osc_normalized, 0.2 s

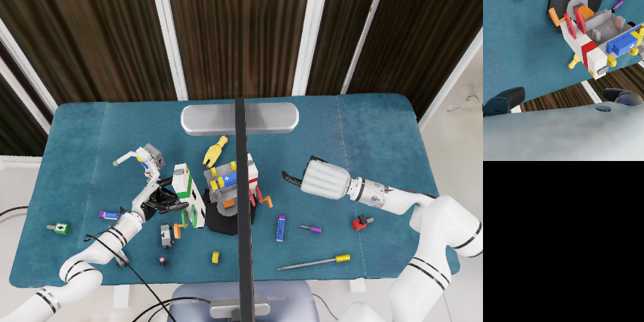R 419 -177 326, 47 39 -79, -4 90 43, 87, tips -14 78 139, -24 150 149, -24 69 86, -40 74 74, -55 78 62. L 391 123 310, 0 -98 18, 95 -6 -29, 65, tips -11 83 133, 2 140 152, 10 72 83, 28 75 80, 45 79 71. Camera -43 0 1238, 49 -2 -87, -6 -100 -1

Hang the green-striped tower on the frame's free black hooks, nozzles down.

[-0.020, -0.073, -0.074, -0.035, 0.051, -0.046, -0.75, 0.000, 0.000, 0.000, 0.000, 0.000, 0.000, 0.000, 0.000, 0.000, 0.000, 0.000, 0.000, 0.000, 0.000, 0.000, 0.028, 0.025, -0.065, 0.037, -0.034, 0.065, 0.64, 0.000, 0.000, 0.000, 0.000, 0.000, 0.000, 0.000, 0.000, 0.000, 0.000, 0.000, 0.000, 0.000, 0.000, 0.000]
